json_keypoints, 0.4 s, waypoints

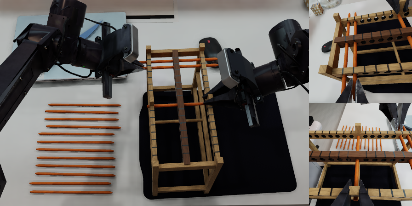R 359 -135 201, -2 86 -51, 100 1 -1, 12. L 454 10 190, 10 -83 -55, -99 0 -17, 7. Camera 0 2 830, 49 -3 -87, -6 -100 1
{"right": {"points": [361.3, -238.0, 262.1, 343.3, -135.0, 201.1, 375.2, -134.6, 200.7]}, "left": {"points": [442.0, 109.5, 256.2, 440.4, 10.3, 187.5, 466.9, 10.3, 192.1]}}

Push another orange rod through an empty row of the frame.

{"right": {"points": [361.5, -238.1, 261.7, 349.3, -134.7, 201.2, 369.3, -134.6, 200.8]}, "left": {"points": [442.4, 111.5, 255.5, 434.0, 11.5, 186.8, 473.1, 11.5, 193.5]}}
